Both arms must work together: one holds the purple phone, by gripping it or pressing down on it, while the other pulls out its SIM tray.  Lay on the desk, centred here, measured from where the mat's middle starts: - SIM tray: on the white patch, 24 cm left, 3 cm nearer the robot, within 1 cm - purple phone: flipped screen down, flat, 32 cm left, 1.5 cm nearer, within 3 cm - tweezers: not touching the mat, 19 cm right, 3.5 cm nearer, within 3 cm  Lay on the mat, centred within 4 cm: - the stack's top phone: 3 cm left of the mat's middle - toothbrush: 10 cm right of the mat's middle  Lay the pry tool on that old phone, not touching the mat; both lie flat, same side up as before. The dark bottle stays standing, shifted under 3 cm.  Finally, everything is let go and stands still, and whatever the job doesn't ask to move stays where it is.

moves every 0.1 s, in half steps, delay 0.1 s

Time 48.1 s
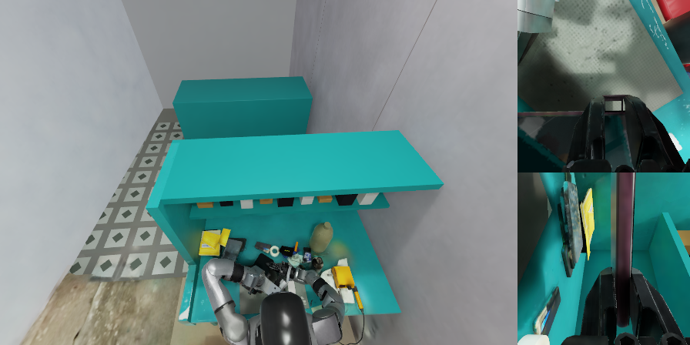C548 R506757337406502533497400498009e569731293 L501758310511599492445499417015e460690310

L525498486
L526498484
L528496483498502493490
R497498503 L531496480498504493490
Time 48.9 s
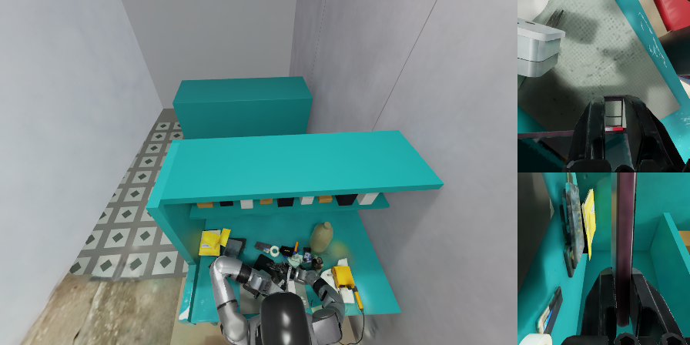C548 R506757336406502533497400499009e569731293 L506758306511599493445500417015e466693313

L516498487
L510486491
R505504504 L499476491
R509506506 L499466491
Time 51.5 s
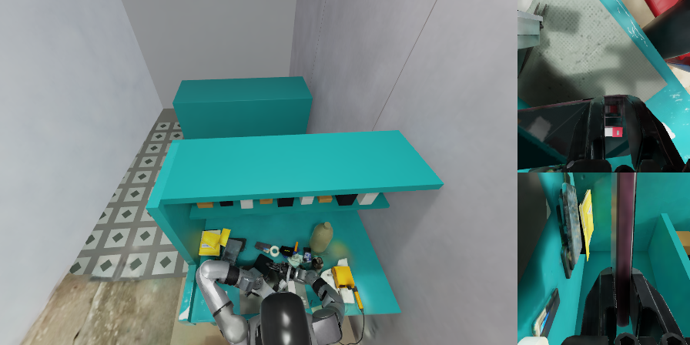C548 R506757337405501533498400498009e568731293 L498751305511599490435500424015e455685306

L473504498500512500490
L471504497500512500490
L464504499500514500490
L465504497499516502490
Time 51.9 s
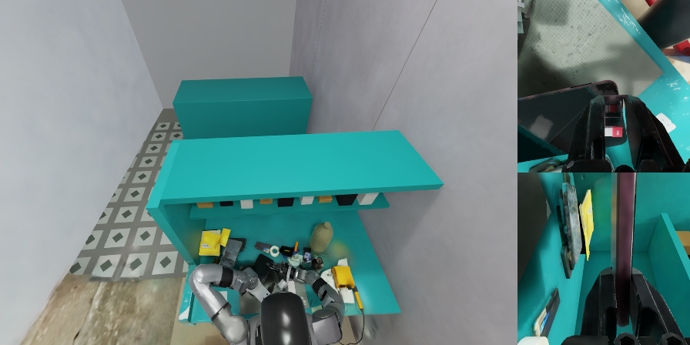C548 R506757337405501533498400498009e568731293 L493751305511599490431501428015e450684302

L465504497499516502490e478488474
L464506499499516502490
L463506496497514501490
L470508495497510503490
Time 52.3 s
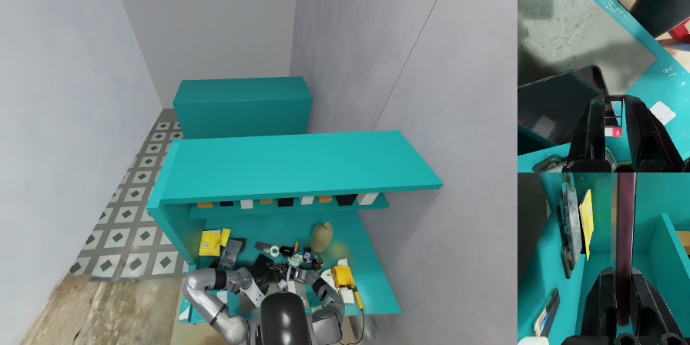C548 R506757337405501533498400498009e568731293 L488751305511599490425501434015e446682297

L472506495499512504490
L469508496499514502490
L462508498499514502490
L462510498497514501490
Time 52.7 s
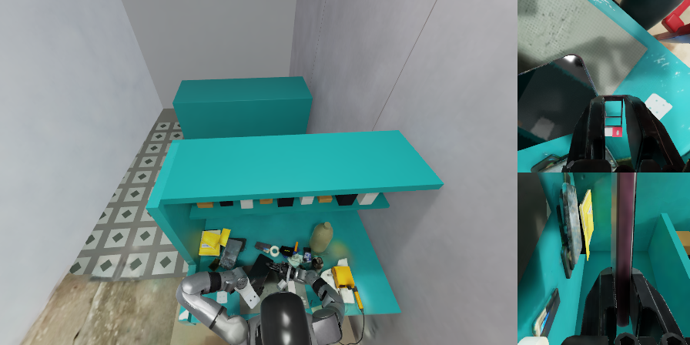C548 R506757337405501533498400498009e568731293 L483751305510599489421501438015e443682293

L474508496497510503490
L474514496497510501490
L472518495497512501490
L467522496499514502490
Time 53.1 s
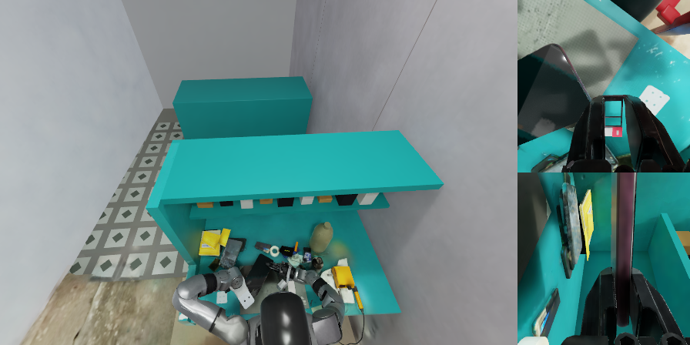C548 R506757337405501533498400498009e568731293 L478752305509599488417501444015e441683289

L468522494497516503490
L477518493497510501490
L479520494497508501490
L479526494497510501490
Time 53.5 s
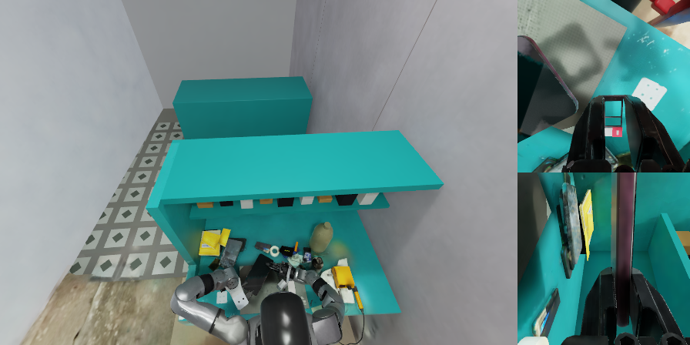C548 R506757337405501533498400498009e568731293 L474754305508599488413500450015e440684288

L474532494497512501490
L474534494497514501490
L474530494497512501490
L477532493497512501490
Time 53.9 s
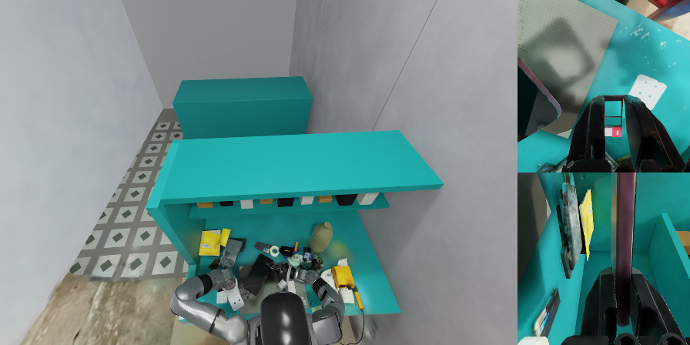C548 R506757337405501533498400498009e568731293 L470759306507599488410501456015e440685288

L477532493497512501490
L477534493497514503490
L475534492497514503490
L475534492497512501490
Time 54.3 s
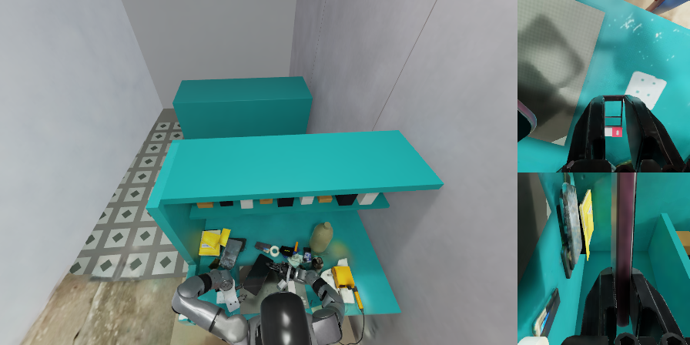C548 R506757337405501533498400498009e568731293 L467763306506599487407500462015e440687290

L475534492497512501490
L477532493497512501490
L478532491497512503490
L480524490497510503490
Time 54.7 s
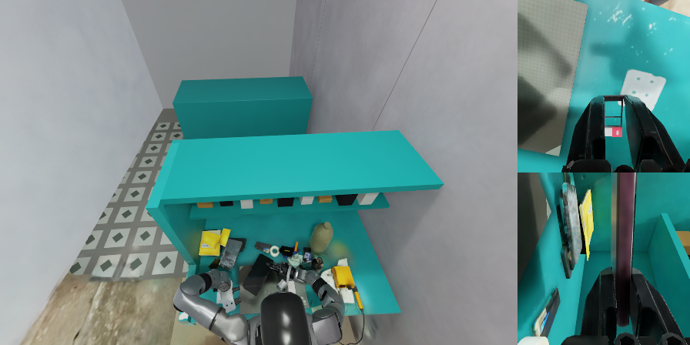C548 R506757337405501533498400498009e568731293 L464768306505599487405501469015e441689291

L485520490496508500490
L487516490496506500490
L483520489495506502490
L480520490497506503490e497516497
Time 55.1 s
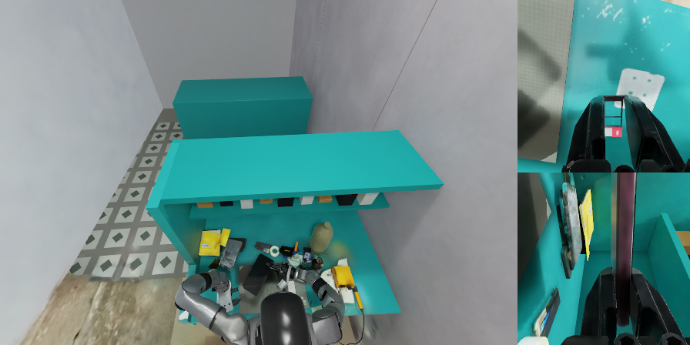C548 R506757337405501533498400498009e568731293 L462771306504599487404501474015e441691292

L480520490497506503490e495516496
L483516495499506502490
L484514498499508502490
L487514495498506499490
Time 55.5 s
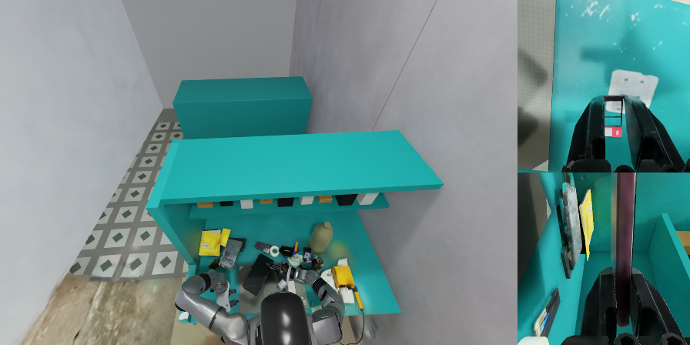C548 R506757337405501533498400498009e568731293 L459773306503599486403500477015e441693292

L488514493497506501490
L487514490497504501490
L487514489496504500490
L487512489496504500490
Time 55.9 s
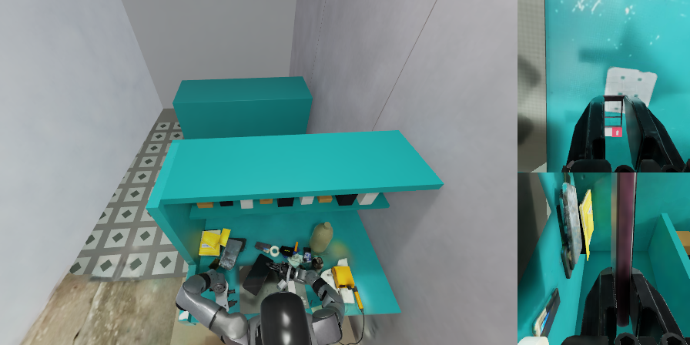C548 R506757337405501533498400498009e568731293 L458775306503599487402500479014e441693293

L487512489495504502490
L487512489497504503490
L488514487497504503490
L485514488
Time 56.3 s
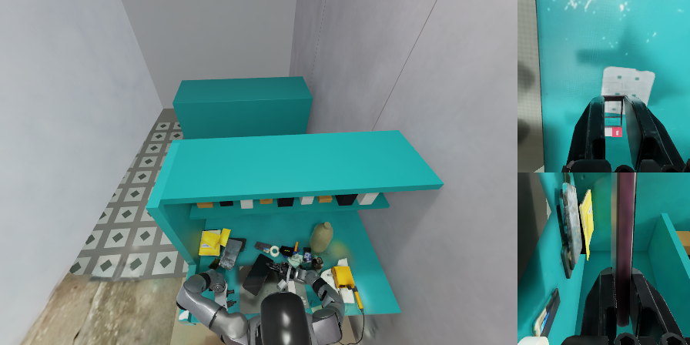C548 R506757337405501533498400498009e568731293 L457776306503599487402500482015e441694293

L485514488495504502490
L485512488496504500490
L486512486496504500490
L486512486497504503490
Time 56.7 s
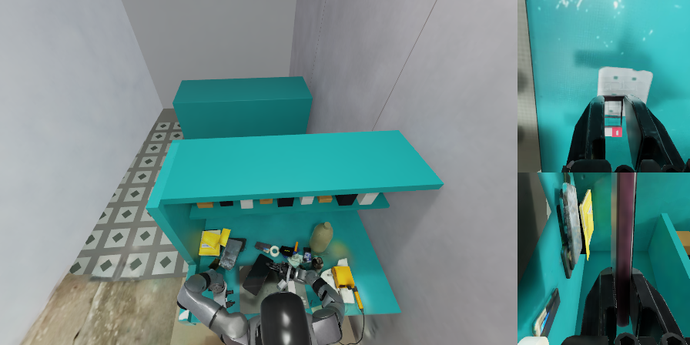C548 R506757337405501533498400498009e568731293 L456777306503599487401501484014e441695294

L485512488497502503490
L490510487
L492508488
L492506488
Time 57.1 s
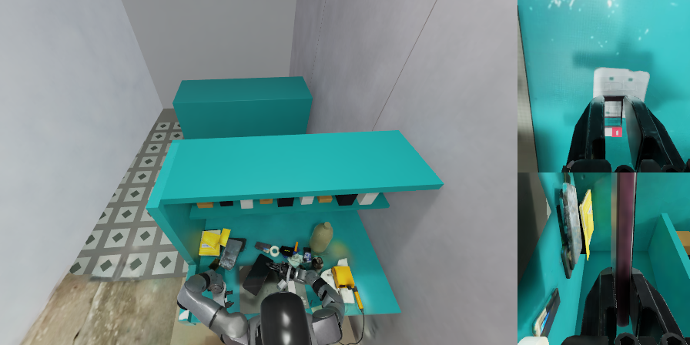C548 R506757337405501533498400498009e568731293 L455778306502599487401500485014e441695294

L493506486
L493506486
L495504490
L498502495
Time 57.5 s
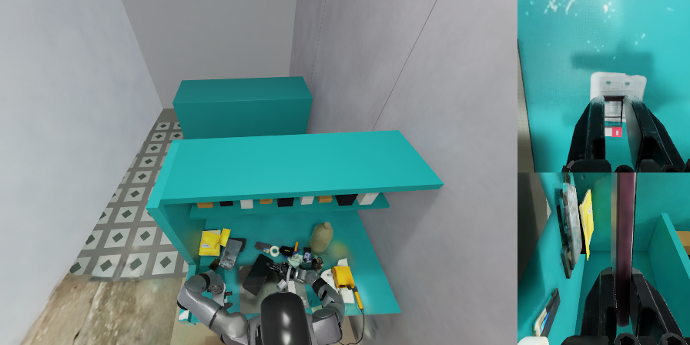C548 R506757337405501533498400498009e568731293 L455778305502599486401500485014e441695294

hold
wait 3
R498500499456500513492 L499506497498502499490
R498500499414500528492 L498512495
R501496503383500540493 L498512495
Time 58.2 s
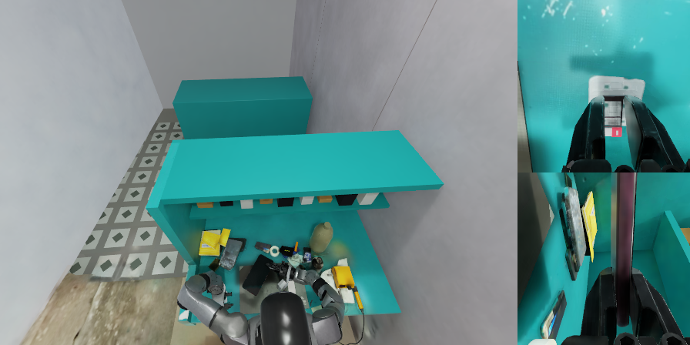C548 R506758336405503532501401512009e568732293 L455779304502599485401500485014e441696294

R503490503379502545493 L498510495
R503488503378502547493 L498510499
R504484506380506549493 L500510500
R503488503378504549493 L499506502
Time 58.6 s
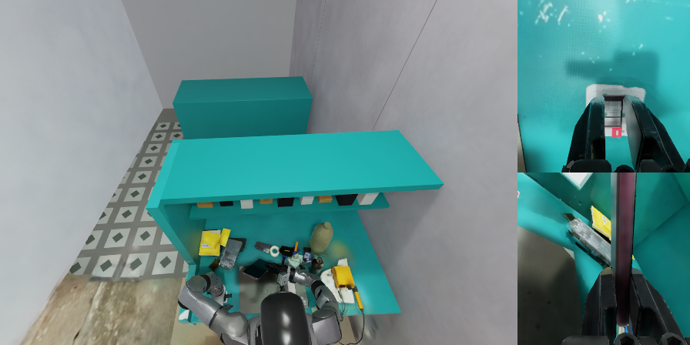C548 R506759337405505532522437575009e564733293 L454781303502599484401500486014e442697294

R497488497378500549493
R486480492379496551493 L499500502499500502514
R487484490377494550493 L499500502499500502513
R485486488378494549493 L499500502499500502510
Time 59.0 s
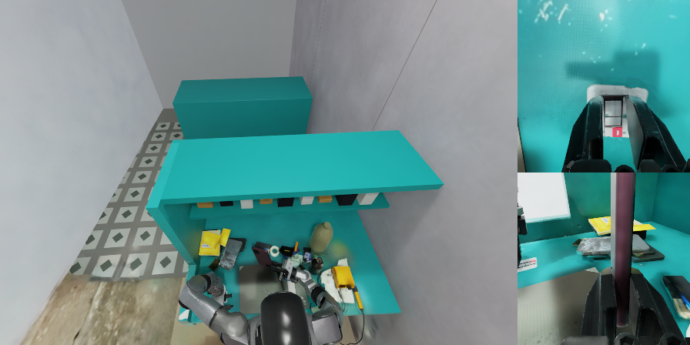C548 R508760339406505535535511593009e567735288 L455782304502599484401500486021e442698295

R485484488379496551493 L494500500
R487482489379496551493 L496496499
R489480489379496551493 L496492499
R483480483421494531493 L498486499
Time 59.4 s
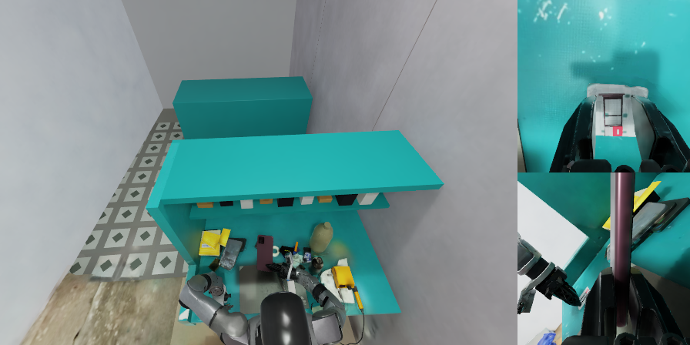C548 R507761338406505533525578557009e569733288 L454782304501599484401499487026e442697295

R479484472463492511493 L502484501
R478490468491492496493 L504482500
R475482466500490496492 L503482499
R476482469500490496492 L503482499
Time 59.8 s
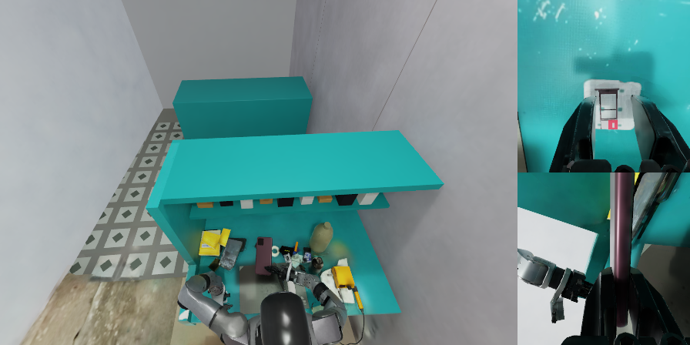C548 R505762334405511530521592534009e570733288 L454779304500599485401498487026e441696294

R481482477500492500492 L503488497
R481484477500492500492 L504486500
R480486475500492500492 L504480500
R479486472500490500492 L504478501
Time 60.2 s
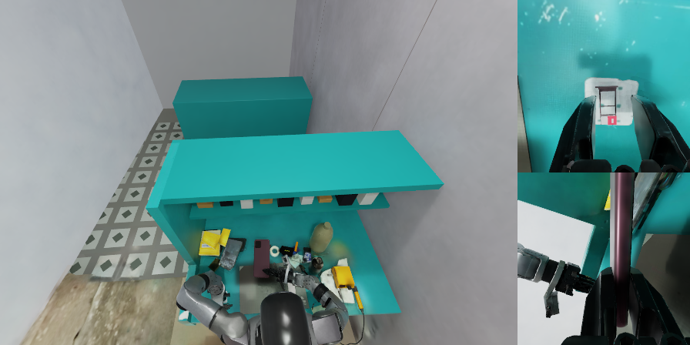C548 R503762331405516528525591533009e571733287 L454777304500599485401498486026e441694293

R481486473500490500492 L505480498
R482486476500492500492 L505482498
R483484478501492503492 L504484500
R484484481501492503492 L504490500
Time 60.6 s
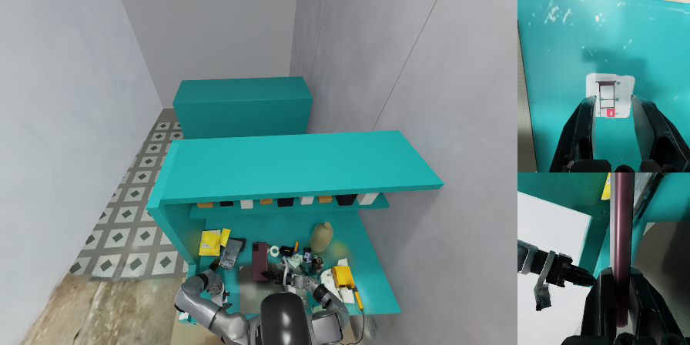C548 R501762328405521525528590532009e571733286 L454774304500599485401498486026e440693292

R484486481501494503492 L504494500
R484484481501494503492 L504496500
R483484483501494503492 L504496500
R483482483500492504493 L504496501
